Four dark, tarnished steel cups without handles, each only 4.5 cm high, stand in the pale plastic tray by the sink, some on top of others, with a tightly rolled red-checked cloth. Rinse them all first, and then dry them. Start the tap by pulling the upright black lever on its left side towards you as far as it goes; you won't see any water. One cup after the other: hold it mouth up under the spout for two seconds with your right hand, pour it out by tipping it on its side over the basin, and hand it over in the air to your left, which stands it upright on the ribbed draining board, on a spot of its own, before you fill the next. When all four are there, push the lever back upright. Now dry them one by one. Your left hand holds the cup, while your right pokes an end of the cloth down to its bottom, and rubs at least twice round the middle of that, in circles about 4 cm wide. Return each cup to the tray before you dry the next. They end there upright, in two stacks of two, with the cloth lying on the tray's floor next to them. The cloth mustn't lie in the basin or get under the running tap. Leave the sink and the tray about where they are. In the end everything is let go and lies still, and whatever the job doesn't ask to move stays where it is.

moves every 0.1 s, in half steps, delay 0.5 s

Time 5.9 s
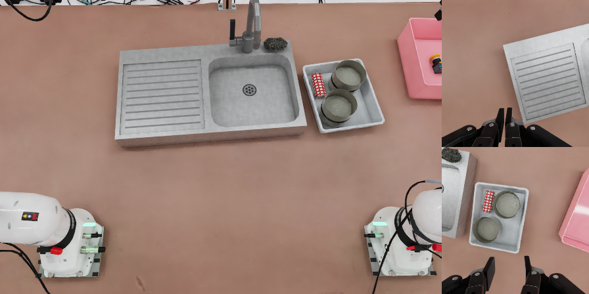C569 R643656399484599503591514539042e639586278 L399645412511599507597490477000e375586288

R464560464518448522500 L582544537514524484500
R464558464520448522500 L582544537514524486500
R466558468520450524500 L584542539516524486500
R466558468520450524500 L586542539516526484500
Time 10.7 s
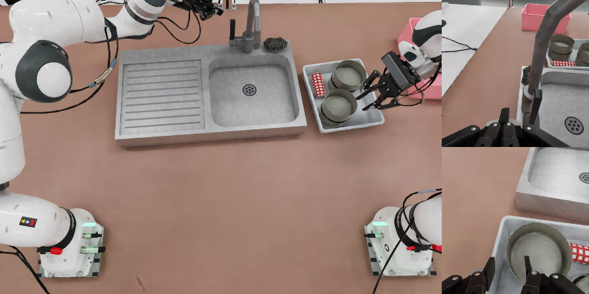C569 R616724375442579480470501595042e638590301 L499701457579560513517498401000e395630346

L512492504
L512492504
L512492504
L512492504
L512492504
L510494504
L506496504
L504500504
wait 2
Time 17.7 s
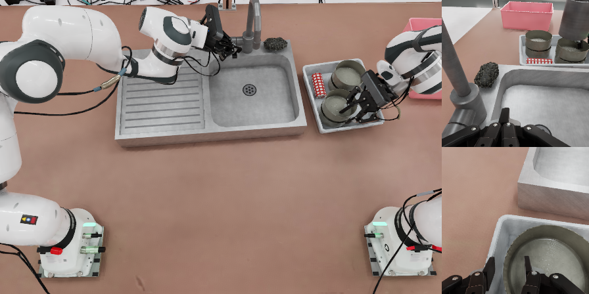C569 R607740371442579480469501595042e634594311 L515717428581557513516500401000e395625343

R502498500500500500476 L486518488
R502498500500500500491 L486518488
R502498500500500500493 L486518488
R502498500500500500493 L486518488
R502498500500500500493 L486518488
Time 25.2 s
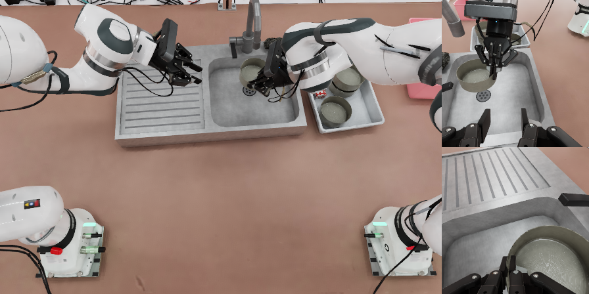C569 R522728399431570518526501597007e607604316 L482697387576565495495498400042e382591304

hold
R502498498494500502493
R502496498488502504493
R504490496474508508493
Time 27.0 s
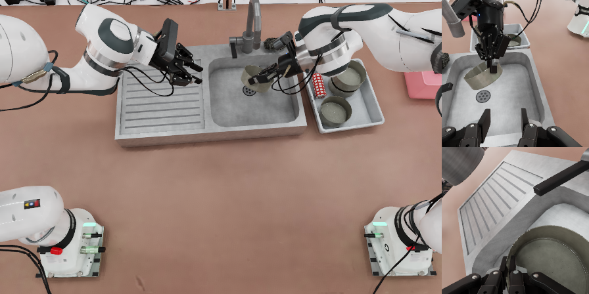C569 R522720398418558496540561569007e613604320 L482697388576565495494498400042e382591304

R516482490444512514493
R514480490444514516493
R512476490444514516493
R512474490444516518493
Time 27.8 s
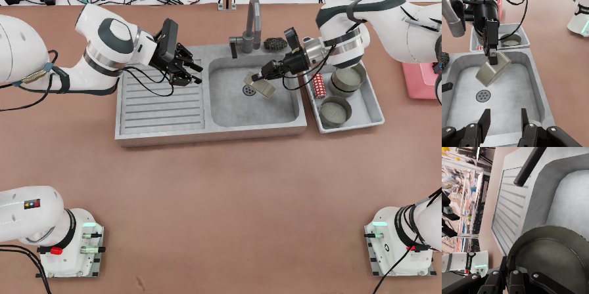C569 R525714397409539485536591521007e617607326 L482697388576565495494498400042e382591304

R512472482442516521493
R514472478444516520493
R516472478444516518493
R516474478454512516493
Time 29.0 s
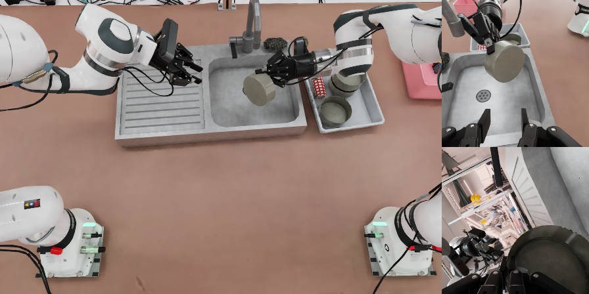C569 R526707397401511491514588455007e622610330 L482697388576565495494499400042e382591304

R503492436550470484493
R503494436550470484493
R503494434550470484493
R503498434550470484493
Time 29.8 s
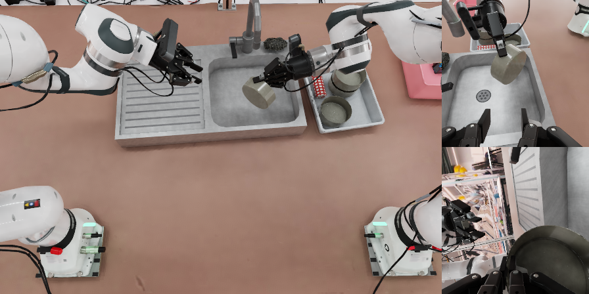C569 R523708388406526478527596500007e620606325 L482697388576565495494499400042e382591304

R503502432550470484493
R501504434550470484493
R501506436550470484493
R499508436550470482493
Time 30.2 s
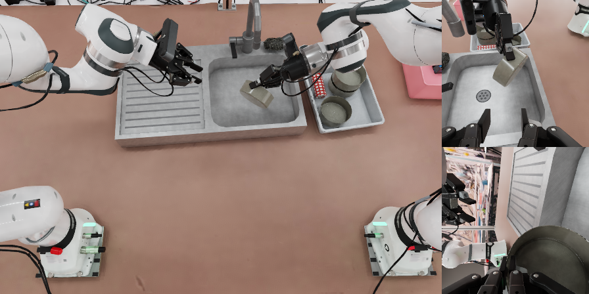C569 R520710384410537476532592523007e618603321 L482697388576565495494499400042e382591304

R497506438550470482493
R495506440550470482493
R493506442550470484493
R494508444550470484493
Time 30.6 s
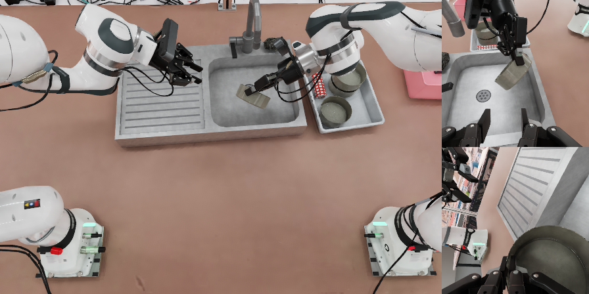C569 R517711379416549476533581549007e616600316 L482697388576565495494499400042e382591304

R492508446550470484493
R490510448550470484493
R488510450552470484493
R486510452550470484493
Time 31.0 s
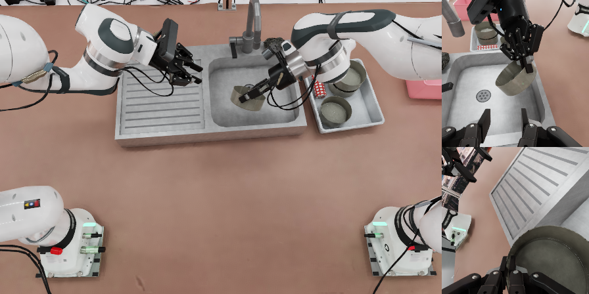C569 R511713374422560480531564571007e614598311 L482697388576565495494499400042e382591304

R484508454550472484493
R488506460544474484493 L512512500
R492506466540476486493 L526522500
R494508472534478486493 L548540498
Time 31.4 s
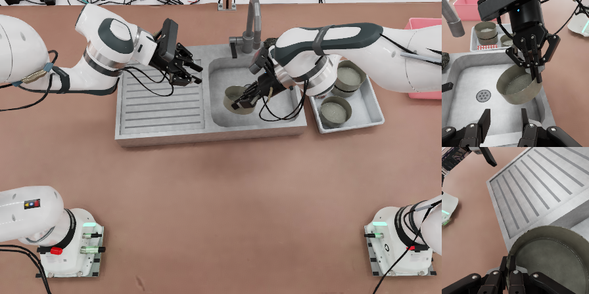C569 R505715369428569487525542587007e611597307 L482697388576565495494499400042e382591304

R496510476532478488493 L566558497
R498510480528480490493 L578568499
R500514482524482490493 L584570503496500494500
R506514486516486492493 L566552509496502494500
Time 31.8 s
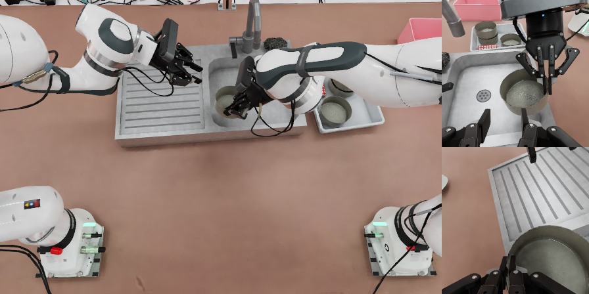C569 R499716364434575497518520596007e608597304 L483697388575566495494499400042e383591305

R510514490510490492493 L562546511496500494500
R514512494506492494493 L554538514498500494500
R516510496504492494493 L544530512
R516510496504492494493 L542528508
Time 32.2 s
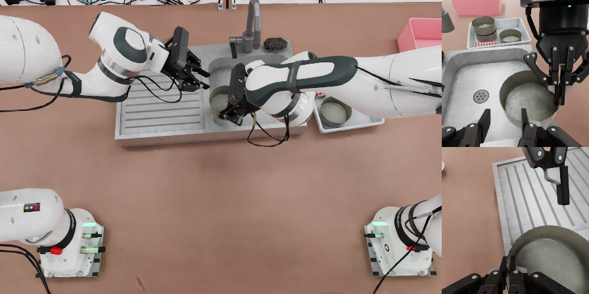C569 R496716361437577503511505599007e606597302 L492706385574567496494500400042e385594312

R514510496504492494493 L540528506
R516510496504494496493 L534522508
R516510496502494496493 L532522508
R516510496502494496493 L528520508
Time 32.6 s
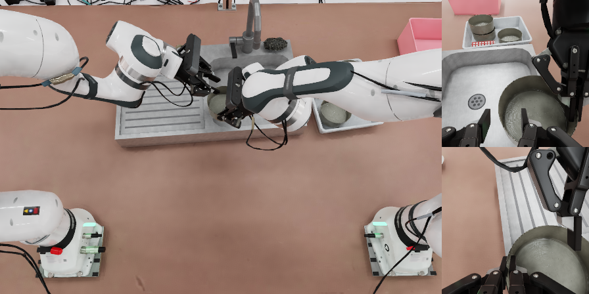C569 R495717361437578504510503599007e605597302 L497711386574567496494500400042e386598318

R514510494502494496493 L526522508
R514510496502494496493 L522520508
R514508496502494496493 L522520508
R514508496502494496493 L524520508
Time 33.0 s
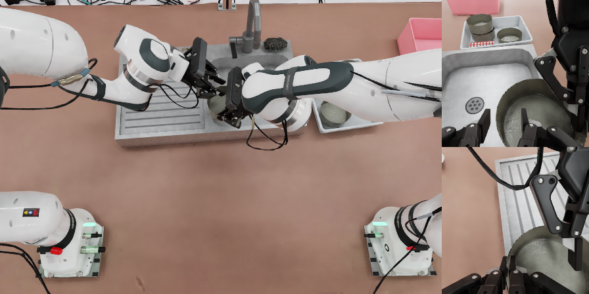C569 R495717361437578504509503600007e605597302 L501713386575566496494500400042e387601322

R514508496502494496493 L524520506
R514508496502494496493 L520518506
R514508496502494496493 L516516508
R514508496502494496493 L512512508
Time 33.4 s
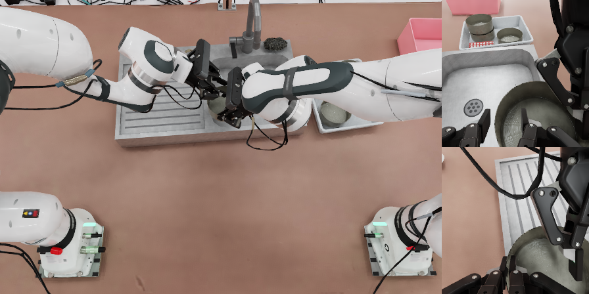C569 R495717361437578504509503600007e605598302 L503715386575566496494500400042e388602324

R512506496 L510510508
R510502498 L510510508
R508500500 L510510508
R508498500 L510510506
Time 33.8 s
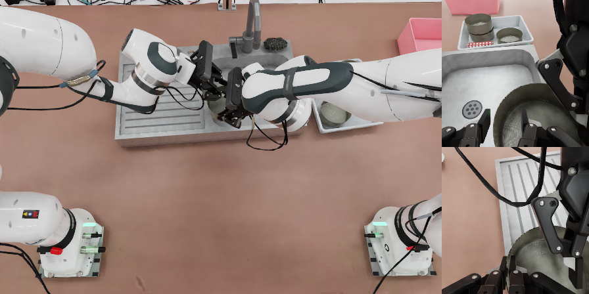C569 R496717361438578504508502600007e605598302 L505716385575566496494500400042e389603325

R506498500 L510510506
R506498500 L510510506
R506498502 L510510506
R506498502 L510510506
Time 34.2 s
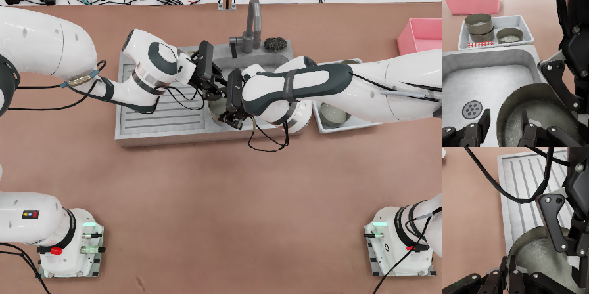C569 R496718360439579503507501600007e605598302 L505716386575566496494500400042e389604326

R506498502 L508510506
R506498502 L508508506
R506498502 L504504504
R506498500
R506498498
R504498498
R502498496
R502496496
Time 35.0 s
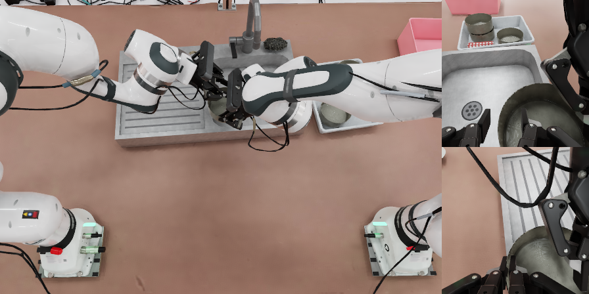C569 R497718361439579503507501600007e605598302 L506718387575566495494499400042e389605327

R502496496
R502496496
R502496496
R502496496
R502496496
R502496498
R502496498
R502496498
R502496498 L500498498500500500460
R502496498 L500498498500500500460
R502496498 L498498500500500500460
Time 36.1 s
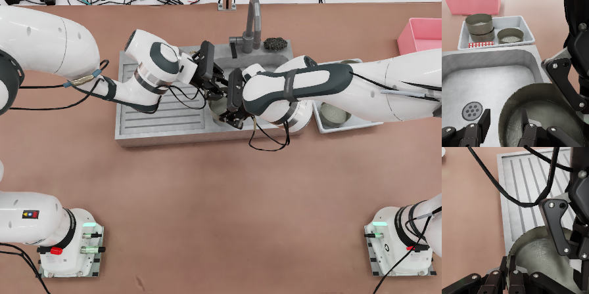C569 R497718361439579503507501600007e605598302 L506718387576565495494499400042e389605328

R502496498 L498500500500500500474
R502496500 L498500498498500500489
R502496502 L498500496498502500492
R502496502 L498500496498500500492
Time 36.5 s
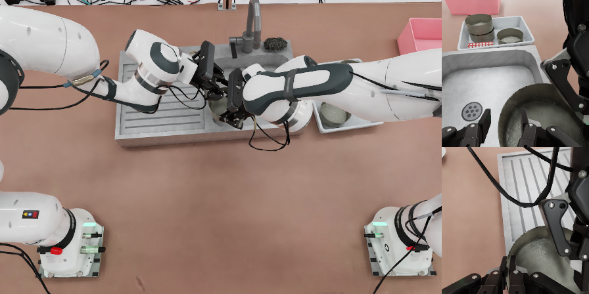C569 R497718361439579503507502600007e605597302 L506718387576565495494499400026e389605328

R502496502 L498500496498500500492
R502496502 L498500496
R502496504 L498500496
R500498504 L498502496
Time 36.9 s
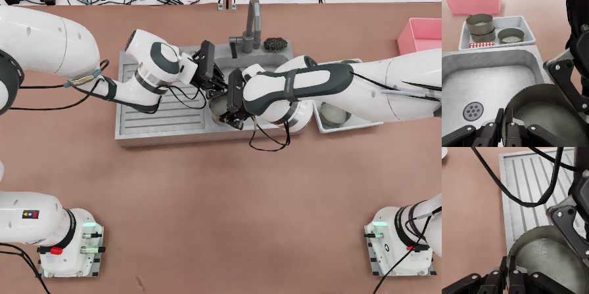C569 R497718360439579502506502600007e605597302 L506717387576565496494500400008e389605328

R500498504 L496502496
R500498504500502500536 L496502496
R500498504500502500536 L496502496
R500498504500502500535 L496502496
R498500500500502500523 L496502496
R498506498500502500511 L496502498
R498508496
R498508496
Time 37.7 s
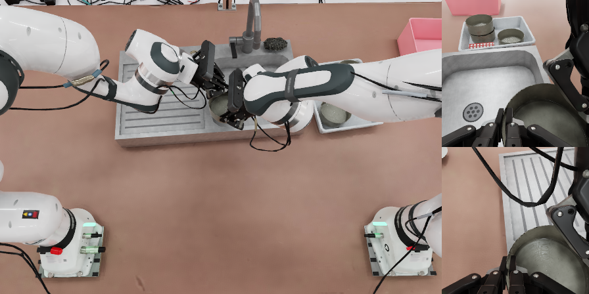C569 R497718360439579503506501600020e606597301 L506717387576565496494500400007e389605328

R498508496
R498508496
R498508496
R496508496
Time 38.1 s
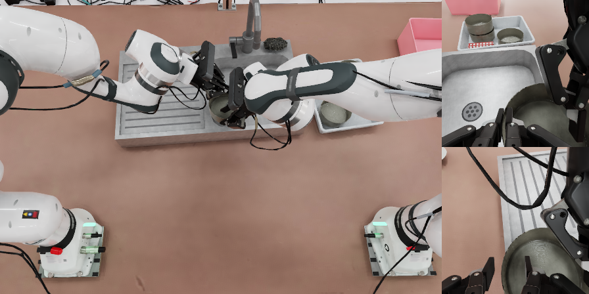C569 R498717361439579503507501600043e606597301 L506718387575566496494500400007e389605328

R496506496
R502490496
R510476496
R524448494
R538426494
R548416492
R564416493
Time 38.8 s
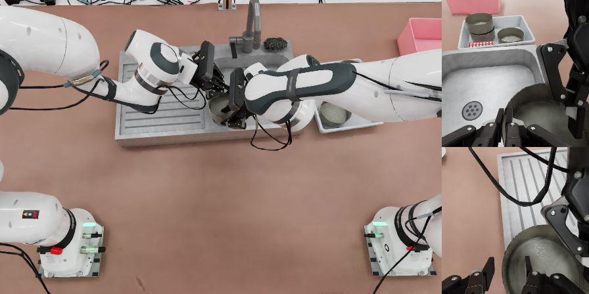C569 R498717361439579504507501600043e607596301 L506718387575566495495499400007e389605328

R576422495
R562448495
R570474503 L486498502
R574494509 L470500502
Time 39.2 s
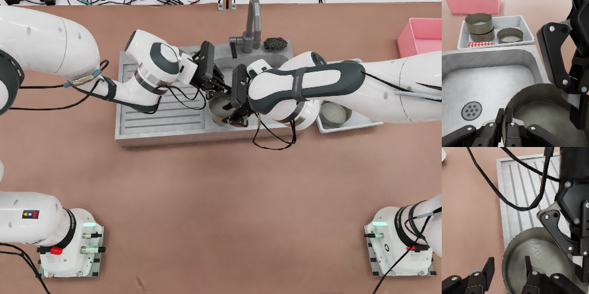C569 R501708361438578505508500600043e612593296 L506718387575565495495499400007e389605328

R584510519496496496500 L444500506
R590514525498494498500 L420502507
R590514527 L406502505
R588512527 L400502503504498500492
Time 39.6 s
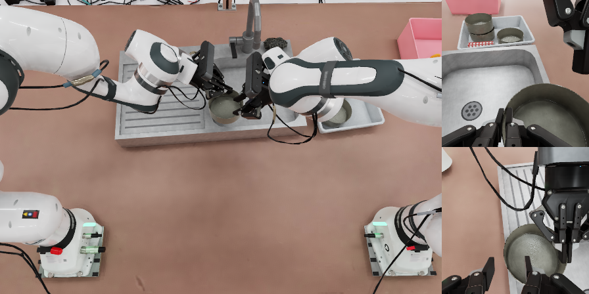C569 R510700362438578505508500600043e618589289 L506718387575565495495499400007e388605328

R584508525 L402500499
R582506523 L406498497
R580506523 L410498497
R580506523 L410496499
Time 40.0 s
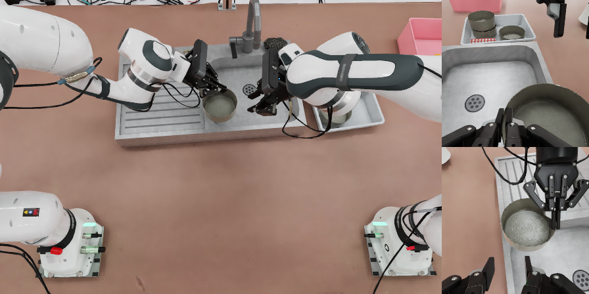C569 R522703366439579505508501600043e622588287 L497719389576565494495497400007e385604327

R580504525 L412502503504498500492
R580504525 L414508503
R580504527 L434520503
R580506527 L452532498
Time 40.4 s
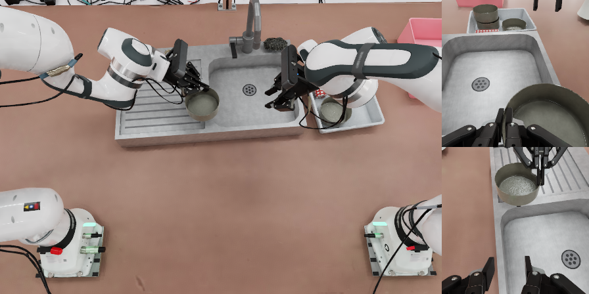C569 R538706371440580504508501600043e626587287 L481720390575565495496497400007e379601323

R580506527 L476536498
R582506527 L492538498
R582508527 L504538500
R584508529 L510542504504498496492
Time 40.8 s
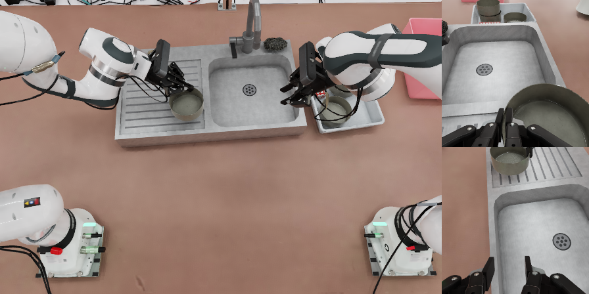C569 R549708375440580504508501600043e628587287 L469722392575566496497497400007e377599321

R584510529 L512544508504496496492
R586514529 L512546510
R586516531 L512538510
R586520533498494498500 L514530510
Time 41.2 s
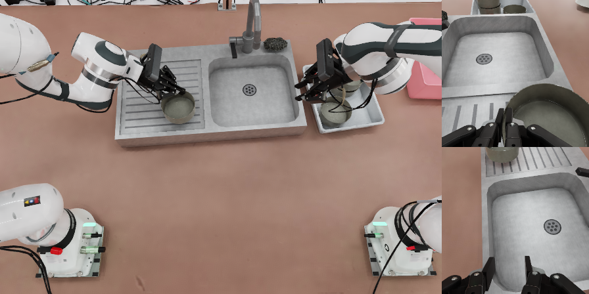C569 R561710380439579505509501600043e630587288 L465726390574567495496497400007e375599322

R586524535498494498500 L514520514
R584528539498494498500 L514516514
R584530543498494500500 L514514516
R584530547498494500500 L514514516
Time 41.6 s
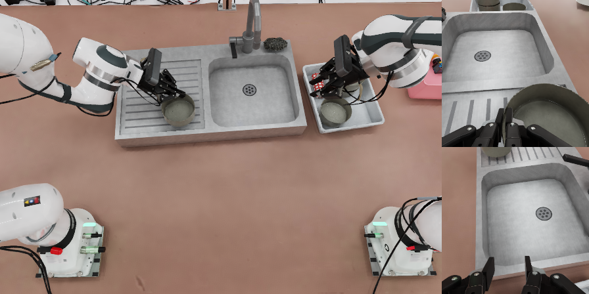C569 R574711384438579505509501600043e633587289 L464730390575566496497497400007e375601324

R584530551498494500500 L514514516
R586532553498492498500 L514514516
R586532553498492498500 L514514516
R588532553498492498500 L514512512
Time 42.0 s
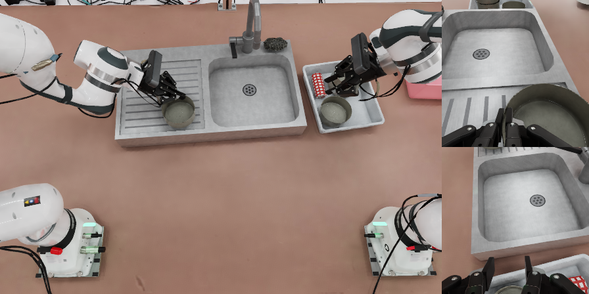C569 R587713386439579505509501600043e635587291 L464731389575566495497497400007e374601325

R588532553498494498500 L512510510
R588532551498494498500 L508506506
R564528541498494498500 L502504504
R558526539498492498500 L500504502
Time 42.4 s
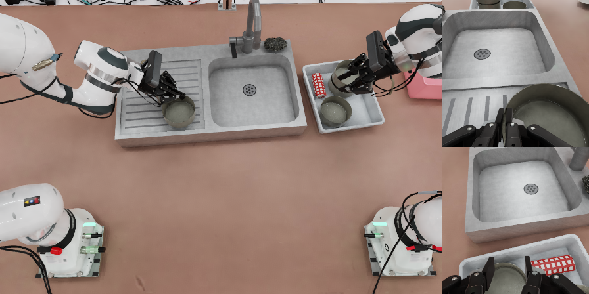C569 R600716391438579505509501600043e636589296 L465731390575566497498498400007e374602325

R552524536498492498500 L500504502
R542522532498492498500 L500504502
R544522530498492498500 L500504502
R542522528498492498500 L500504500
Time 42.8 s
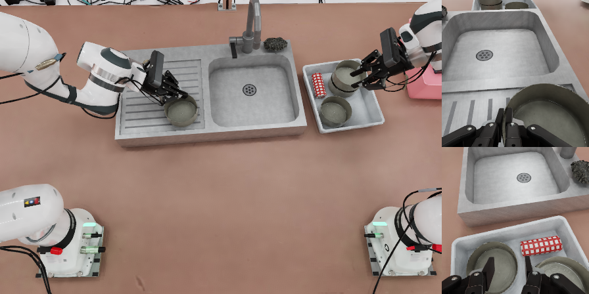C569 R612718396438579505510501600043e638590301 L466732391576565498498499400007e374603327

R536522524498494498500 L500504500
R534522524498494498500 L500504500
R530522522498494498500 L500504500
R528522520498492498500 L500504500
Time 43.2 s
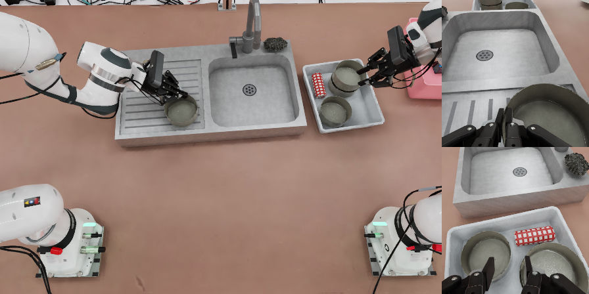C569 R618720399438579505509501600043e639592305 L466732391576565498498499400007e374603327

R526520520498492498500 L500504500
R526522518498492498500 L498504500
R526524518498494498500 L498504500
R526526518498494498500 L498504500
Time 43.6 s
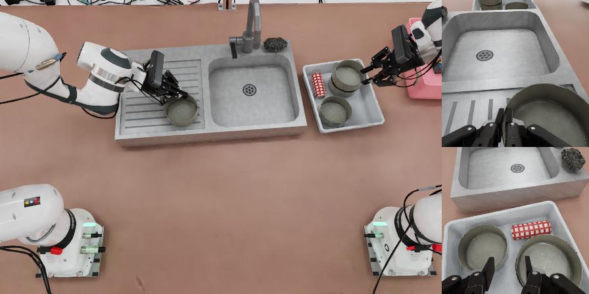C569 R621721400438579505509500600043e639592307 L466732391576565498498499400007e374603327

R522524516498494498500 L498504500
R518520516498492500500 L498504500
R514516516498492500500 L498504500
R514514516498494500500 L498504500
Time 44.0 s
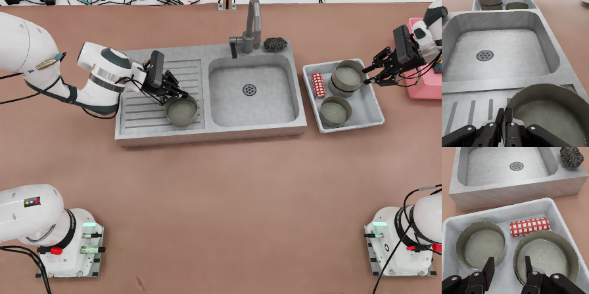C569 R623722401438579505509500600043e639593309 L466732391576565498498499400007e375603327

R514514516498494498500 L498504500
R512514514498494498500 L498504500
R512514514498494498500 L498504500
R512514514498494498500 L498504500
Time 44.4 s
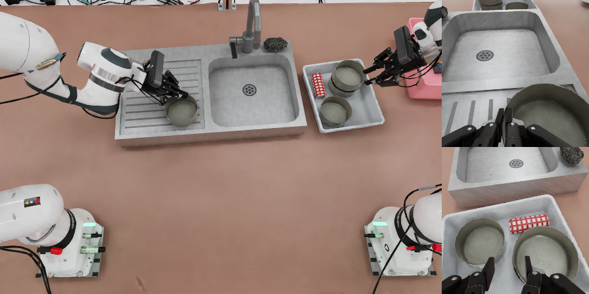C569 R624723401438579505509501600043e640594310 L466732391576565498498499400007e375603327

R512514514498494498500 L498504500
R512514512498494498500 L498504500
R512514512 L498504500
R510512508 L498504500
R506508506 L498504500
R504506502 L498504500
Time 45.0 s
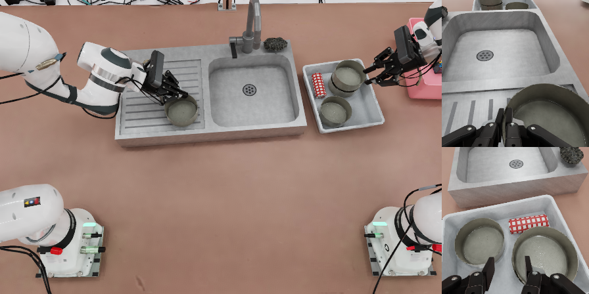C569 R624723402438579505508501600043e640594311 L466732391576565498498499400007e375603327

R504502502 L498504500
R504502502 L498504500
R504502502 L498504500
R504502502 L498504500
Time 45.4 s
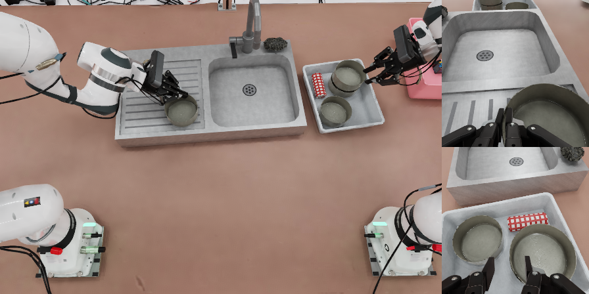C569 R625724403439579503507501600043e640595312 L466732391576565498498499400007e375603327

R504502502 L498504500
R504504502 L498504500
R504504502 L498504500
L498504500
L498504500
L498504500
L498504500
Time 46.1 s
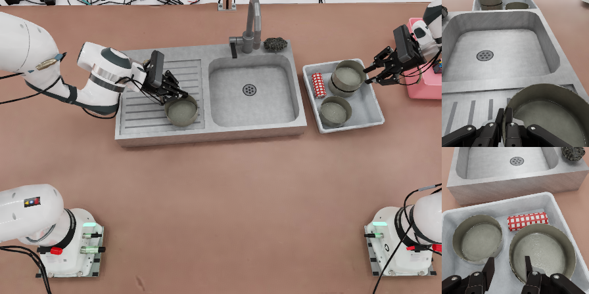C569 R625724403439579503506501600043e640595313 L466732391576565498498499400007e375603327

L498504500
R494510498 L498504500500500500535
R486522500 L498504500500500500535
R476540500 L498504500500500500536
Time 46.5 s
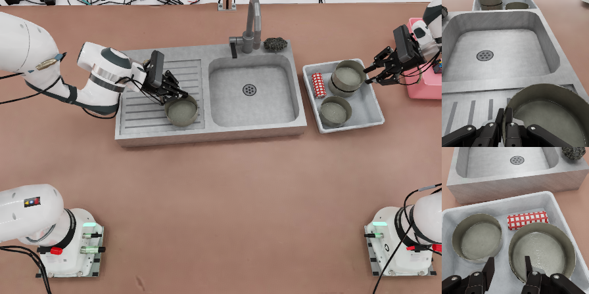C569 R625725403439579503506501600043e640596313 L466732391576565498498499400007e375603327

R464554502 L500500500500502500524
R460558506 L496484500500502500512
R458556510 L490470502
R464546512 L476444500
R470536514504506500500 L462422496
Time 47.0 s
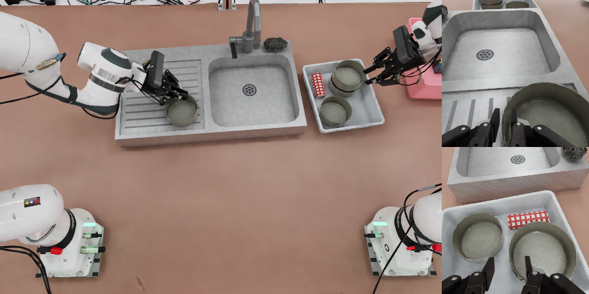C569 R625726402439579501505502600043e639596315 L466733391575566498498499400031e374603327

R476524514504506500500 L456414492
R478518514504506500500 L448410486
R480514514506506500500 L448420476496502506500
R480512514506506500500 L450434466496504508500
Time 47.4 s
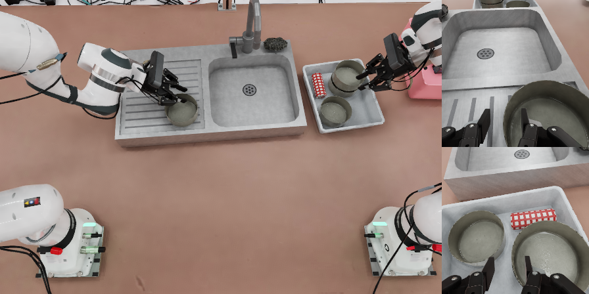C569 R621734401439579500504503600043e639599319 L466733392576565498498500400043e374603327

R480512512504504500500 L454446462496504508500
R482512512504504500500 L458454462494504508500
R482512512504506500500 L460462464494504508500
R482512512504506500500 L462466466494504508500
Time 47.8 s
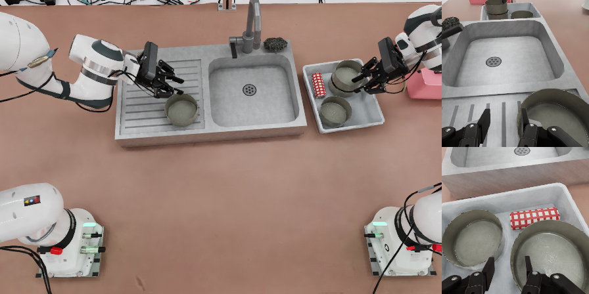C569 R620737402439579500504503600043e638600321 L463723396578563500499501400043e374599322

R482512512504506498500 L464468468494504508500
R480514512504506498500 L466470466494504508500
R480514512504506498500 L466470466494504508500
R480512510504506500500 L468472466494504508500
